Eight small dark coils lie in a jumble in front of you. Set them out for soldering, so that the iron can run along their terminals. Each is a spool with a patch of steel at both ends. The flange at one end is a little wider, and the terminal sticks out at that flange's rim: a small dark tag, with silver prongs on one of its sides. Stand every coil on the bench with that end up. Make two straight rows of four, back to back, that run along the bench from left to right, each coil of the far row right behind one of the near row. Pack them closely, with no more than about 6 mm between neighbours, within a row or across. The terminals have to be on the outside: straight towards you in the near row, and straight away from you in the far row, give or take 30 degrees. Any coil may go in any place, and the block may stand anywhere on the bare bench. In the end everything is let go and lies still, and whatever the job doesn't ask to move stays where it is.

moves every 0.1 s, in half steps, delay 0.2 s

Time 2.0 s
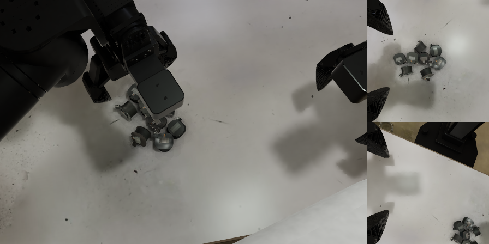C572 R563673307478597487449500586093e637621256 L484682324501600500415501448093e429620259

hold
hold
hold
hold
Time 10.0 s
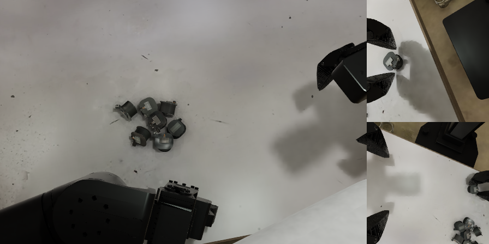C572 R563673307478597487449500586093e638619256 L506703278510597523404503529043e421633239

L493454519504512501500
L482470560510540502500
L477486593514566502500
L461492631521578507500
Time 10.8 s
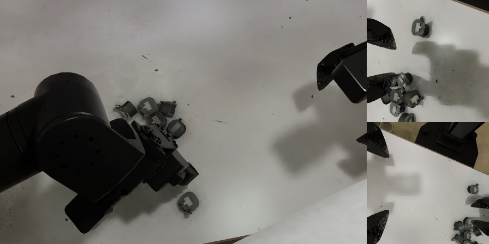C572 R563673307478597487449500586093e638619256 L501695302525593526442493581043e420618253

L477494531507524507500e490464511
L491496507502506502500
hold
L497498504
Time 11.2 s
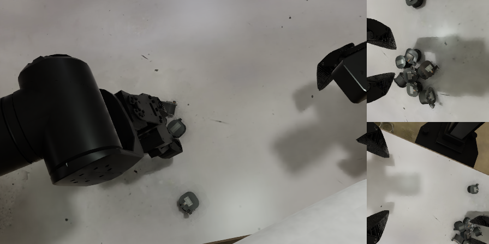C572 R563673307478597487449500586093e638619256 L498694310527593526459487590043e419611256

L497498504
L497498504
hold
hold
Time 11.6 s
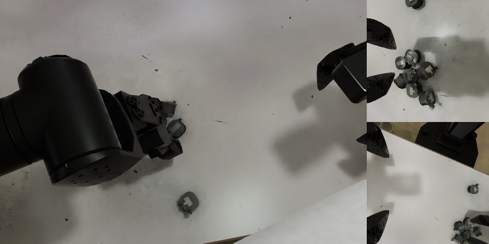C572 R563673307478597487449500586093e638619256 L498694310527593526459486590043e419611256

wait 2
L499510504499500504500
L501520508
L509530509
L511538508
L510532500
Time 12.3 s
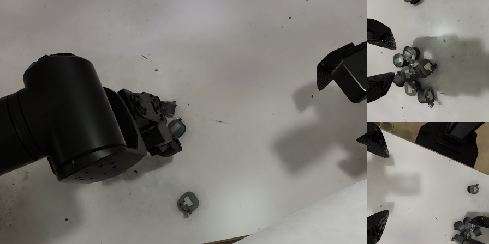C572 R563673307478597487449500586093e638619256 L498697312525593527459485590043e420611257

L509522497
L508516499
L508516499
L507512497
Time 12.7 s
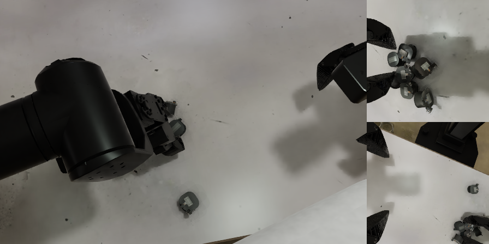C572 R563673307478597487449500586093e638619256 L499702313525593527459485590043e422613258

L505508497
L505504497
L505502497
L505502497500502502476
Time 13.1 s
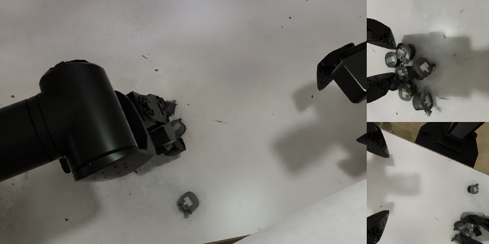C572 R563673307478597487449500586093e638619256 L499703313525593526459486590043e423614258

L503504496500502502476
L502502498500500500482
L500502500500500500490
L500502500500500500490
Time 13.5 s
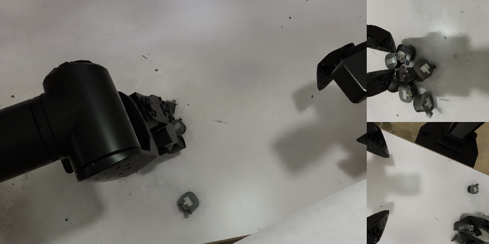C572 R563673307478597487449500586093e638619256 L500703313525593526460485590030e423614258

L498502500500500500490
hold
R488498500510498514460 L498484498
R475498502520496528460 L498468498
R458496499532488550460 L501438506
R438496498541480569477e552452405 L502416511
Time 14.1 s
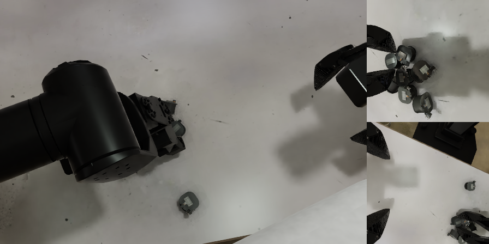C572 R560673308468594494448487584071e641618251 L500702311525594525460487591030e422613258

R436500492531474570491e517502434 L504428513505494493490
R438508492522470562500 L504452511508488487490
R431504503511470556500 L504468499509468467490e445516438
R426502504498466550500 L508470491511454447490e424530396
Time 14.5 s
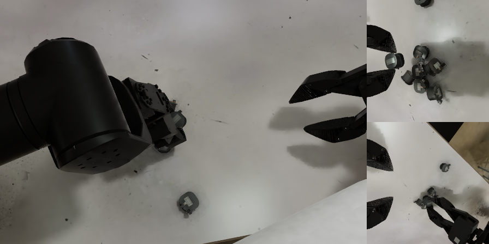C572 R544670308425566505451440563048e643619242 L500689313527592528455486588030e418611254

R421494512483466544500 L494472487504446436490
R417494513470468538500 L499470482502444427490
R415492513452472533500 L497470481498448423490
R416494509439474527500 L498474475493456420490
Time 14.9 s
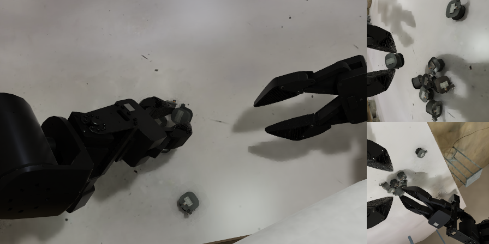C572 R528669307409536478458432560047e625635253 L503681312552571548425510565030e406616234

R424496506434484520500 L496476477489462417490
R432496505433492513500 L497476479485468415490
R462500500456496507500 L495480481481476414490
R480500499479498503500 L499478484482482412490e524546453
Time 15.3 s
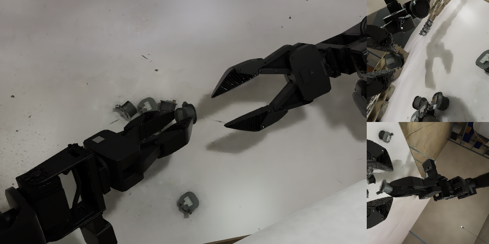C572 R513667308410505457459459581047e604642266 L504674308571535562433561542030e401620213

R496500501492500501500 L500478488484490421490e530550466
L502478490485496427490
L498486498491498454490
Re506490511 L500496500495500479490
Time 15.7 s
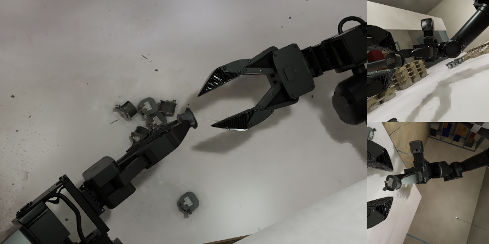C572 R511667308410500456459466584047e599643267 L504668305576498565479593528030e404626206

Re506490511 L500494502499500492490
R502506498 L499494504
L501494504
L501494504
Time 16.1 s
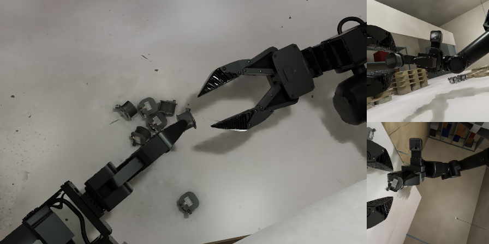C572 R511667308410500456458466584047e600642268 L504668304576493565487596526030e406629206

L502494502
L500496502
hold
hold
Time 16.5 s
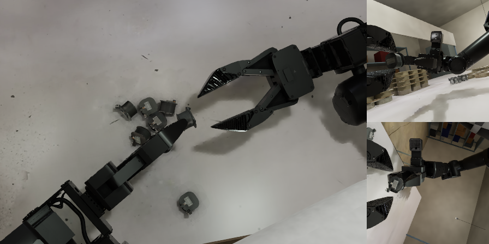C572 R511667308410500456459466584047e600642268 L504668305575492565487596526030e407629206

hold
R490498496502498498500
R481496493506498499500
R479496491
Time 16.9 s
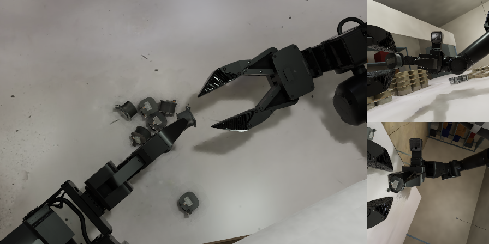C572 R510667308410500456459466584047e600642268 L504667305575492565487596526030e407629206

R482498489
R484500489
R484502487
R487502490
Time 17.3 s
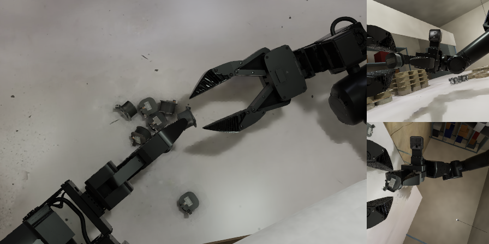C572 R507667307410501456458463583047e599642268 L504667305575492565487596526030e407629206

R491500492
R495500495
R497500495
R497502495500500500477
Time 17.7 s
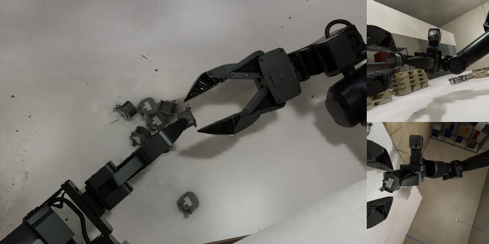C572 R505667306410501456458464583047e599642268 L504667305575492565487596526030e407629206

R497502495500500500477
R498500498500500500483e505494507
R498500498500498500489e505494507
R498500498500498498489
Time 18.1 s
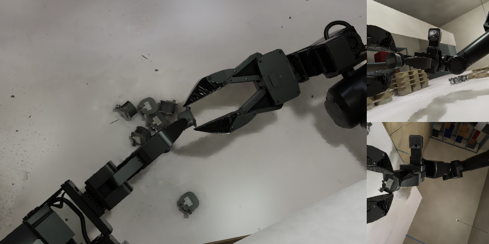C572 R505667305410501456459464583036e599642268 L504667305575492565487596527030e407629206

R498500498500500500489
hold
hold
hold
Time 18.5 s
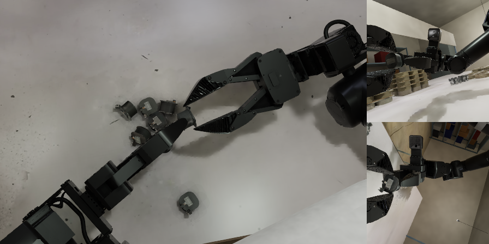C572 R505667305410502456458464583036e600642268 L504667305575492565487596527030e407629206

hold
hold
L500500500500500500514
L500500500500500500510
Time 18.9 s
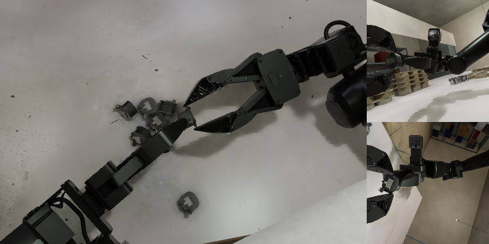C572 R505667305410501456458464583036e600642268 L504667305575492565487596527030e407629206

L500500500500500500507
R501498504
R501498504
R501498504
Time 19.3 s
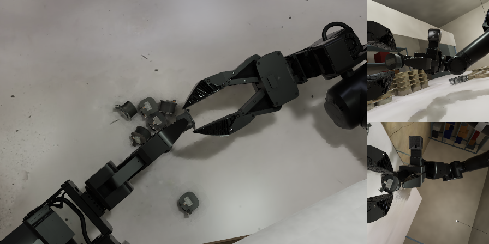C572 R505667305411501455458464583036e600642268 L504667305575492565487596527039e406629205

hold
L496500499
L494502497
R500506498503500494490 L474502484
R501510496506500489490 L454506470
R499524484518498466490 L446512471490500511500
R496536473528496450490 L447516477483500518500
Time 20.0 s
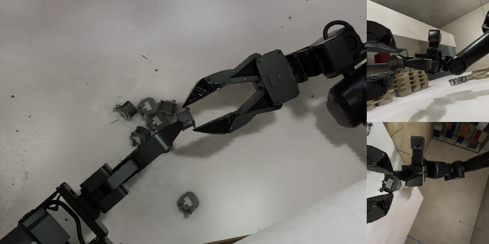C572 R505668305410506456457464583036e604639269 L500667302575491565488595527039e404625204

R499538465538492439490 L441520486468502533500
R496542461541490434490 L436530494454502549500
R495538459541490434490 L429520503452502557511
R491536458541490434490e486484526 L428518505452502557511
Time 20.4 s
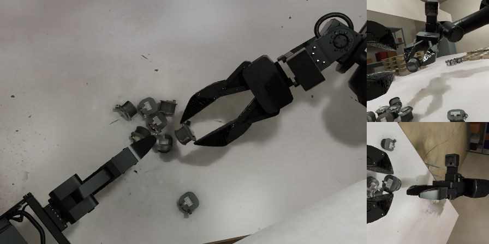C572 R505679301425554461440469574036e614631272 L488674299574525563465594503039e397611202

R491538456539488433490e447502538 L428518505450502557509
R485534455537488435490 L428516509450502559500
R489536458537488435490 L433514513455502555500
R487518469520490465490 L461502516476500533500
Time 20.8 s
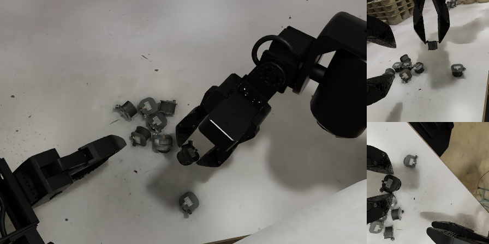C572 R505689295465592480425486564036e608627278 L472682297552575541430564470049e394602206

R491522470518490462490 L463504516475500532500e522552550
R502528486521496459490 L439526500453498551500e540572581
R490522474517490468490 L437520512450498557500
R503512496509498483490 L453516513460500544500
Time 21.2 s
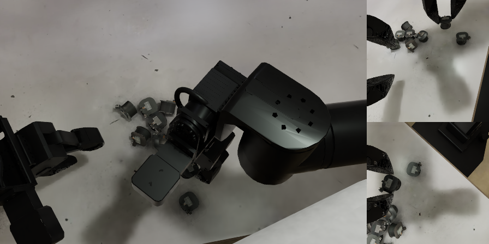C572 R504694288496600494419500558036e591625287 L461685297524596517415529457050e398610218

R498504498503498494490e481470519 L472512512473500530500
Re493472517 L481508505485500516500
R499496504 L497502504
hold
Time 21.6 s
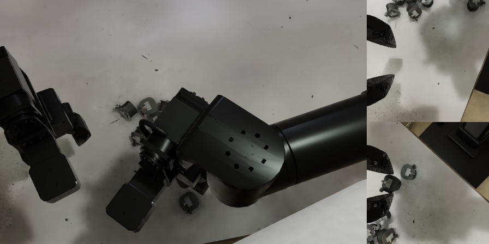C572 R504696288504600498419504558036e582622290 L453688298499600495411497454050e405618232

hold
hold
hold
hold
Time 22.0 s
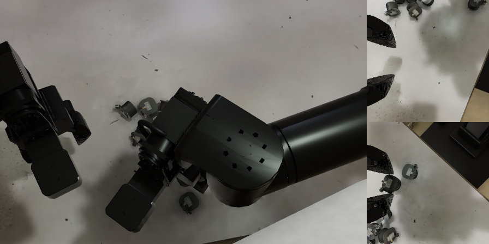C572 R504696288504600498418504558036e582621291 L453688298499600495411497454050e406618233

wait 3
R498502498502500502490
R494506497503498505490
R498510498
R502514498e501492504
R502514500e499488506
R502512502
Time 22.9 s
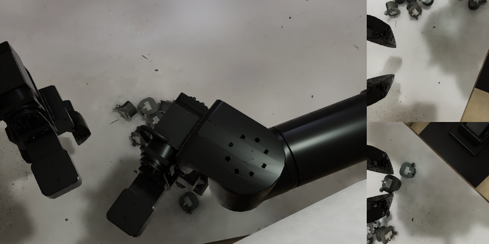C572 R503697287501600499418501557036e582621290 L453688298499600495411497454050e406618233

R502512502
R502512500
R502514500
R502516500
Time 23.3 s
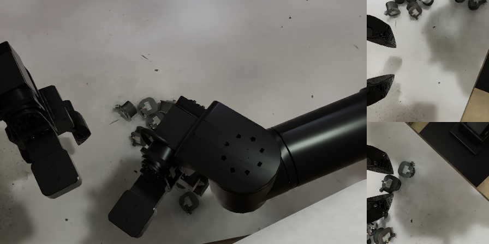C572 R503699288501600500418501557036e582621291 L453688298499600495411497454050e406618233

R502516500
R500514498
R500510500
R500506500
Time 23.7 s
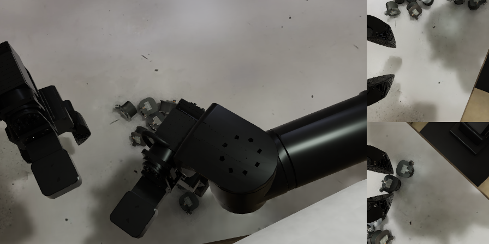C572 R503702288501600500418501557036e582622290 L453688298499600495411497454050e406618233

hold
Re501492504
Re501492504
hold
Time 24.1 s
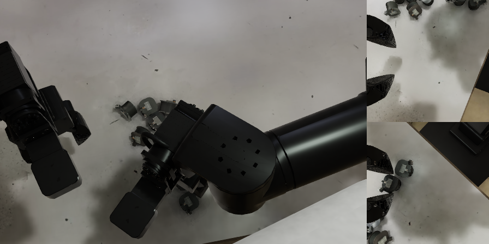C572 R503703287502600499418502557036e581622290 L453688298499600495411497454050e406618233

hold
hold
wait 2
R500502500
R500502500500500502514
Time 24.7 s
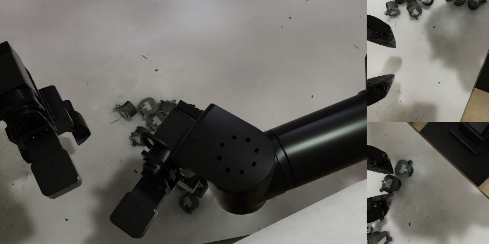C572 R503703288502600500418502557036e581621290 L453688298499600495411497454050e406618233

R500502500500500500506 Le495490503
Le495490503
hold
hold
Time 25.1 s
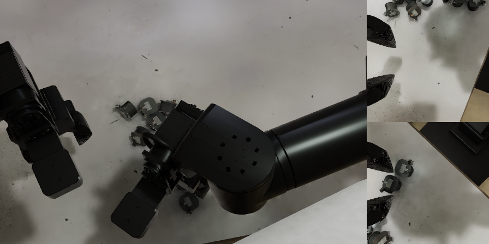C572 R503703288501600500418501557042e581621290 L453688298499600495411497454050e406618233

hold
R502498500
R500496500
R500476500
R498458500
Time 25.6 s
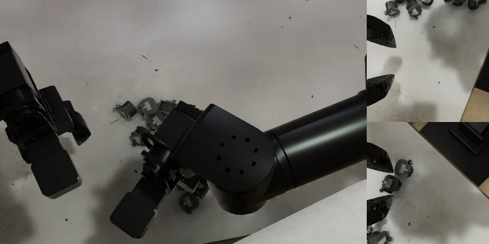C572 R503703288502600500418502557042e581621291 L453688298499600495411497454050e406617234

R503448505499502506500 L520502503e500486514
R511448508498506510500 L537506508e506490523
R546452518492520527500 L575512514
R573456526485530542500 L612518520
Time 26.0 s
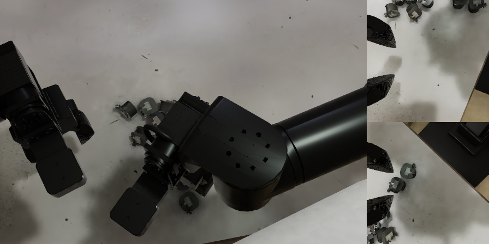C572 R505694288499600499419500559042e590619289 L456689299499600495412497453050e408618237

R604456535476540551500 L636520522
R611450538471544556500 L638520524
R622448548467546555500 L624516522
R626450551463544553500 L607514517e568506558
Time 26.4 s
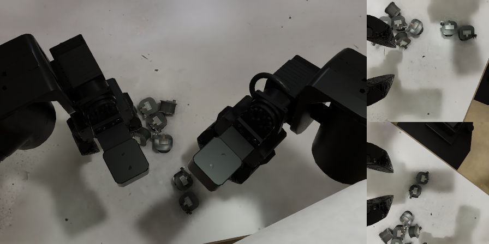C572 R522685294462592487439486578042e622616275 L479692304499600495412497453050e418622247

R625456555460540546500 L565510511e538488541
R622464550457536542500 L530504505
R587480538469524527500e522484467 L506502503
R559494526481514515500e507502483 L504500501
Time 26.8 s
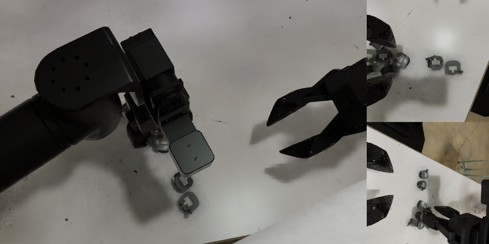C572 R544673302427564477466494594042e645605256 L494694306499600495412497454050e428624255

R521492507492506509500 Le496484510
R510502504 Le496484510
R498498502 L495500503
hold
